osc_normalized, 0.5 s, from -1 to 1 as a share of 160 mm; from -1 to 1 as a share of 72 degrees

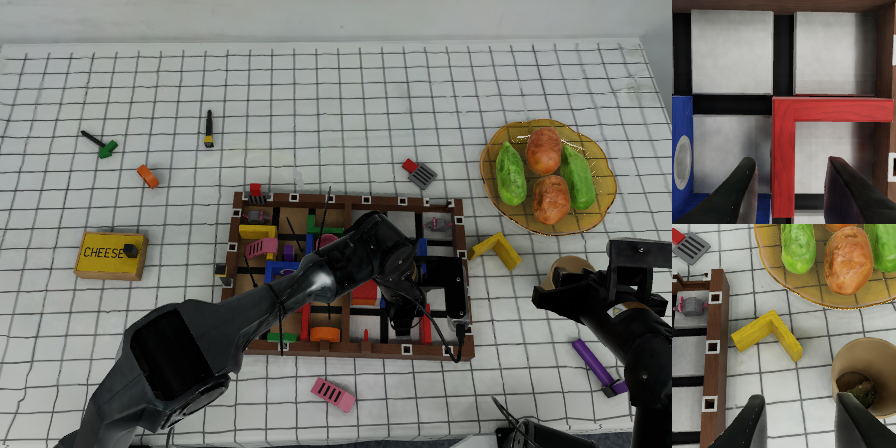R 205 -323 239, 66 -7 -74, -10 -99 0, 28. L 221 -139 92, -4 -29 -96, -100 7 3, 27. Camera 0 -2 866, 42 -3 -91, -4 -100 2

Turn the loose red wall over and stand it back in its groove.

[0.000, 0.000, 0.000, 0.000, 0.000, 0.000, 0.45, 0.005, 0.001, -0.001, 0.001, -0.002, -0.002, 0.48]
